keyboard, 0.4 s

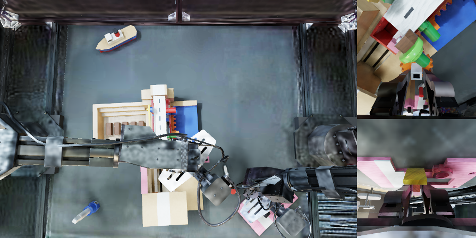R 281 676 -195, 47 71 -53, 75 1 66, 12. L 31 578 -41, 15 98 -13, 68 -1 73, 19. Camera 699, 0 99 12, 100 0 0

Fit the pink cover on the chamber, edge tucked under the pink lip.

R> x12 L> d1 f8 w1 x19
